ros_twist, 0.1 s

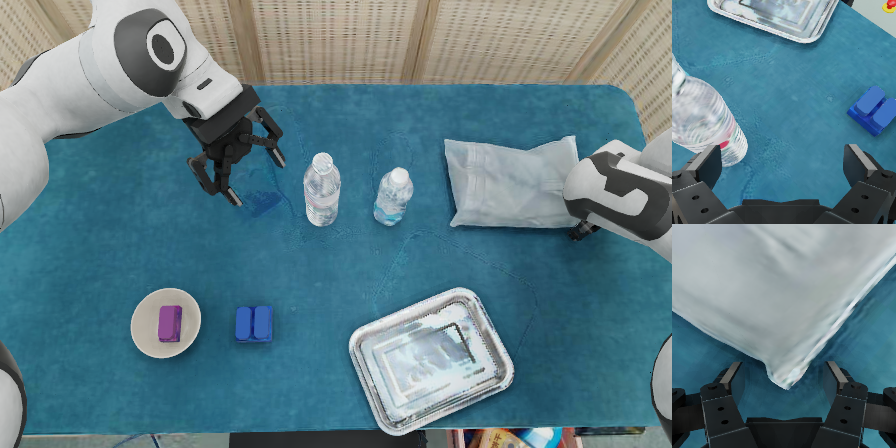R 600 -433 22, 1 0 -100, 65 -76 1, 56. L 545 175 201, -37 -46 -81, -79 61 1, 85. Camera 227 30 877, 36 2 -93, 9 -100 1

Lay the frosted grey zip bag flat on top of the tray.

right_twist: {linear: {x: 0.000, y: 0.000, z: 0.000}, angular: {x: 0.00, y: 0.00, z: 0.00}}
right_gripper: {position: 0.056}
left_twist: {linear: {x: 0.000, y: 0.000, z: 0.000}, angular: {x: 0.00, y: 0.00, z: 0.00}}
left_gripper: {position: 0.085}
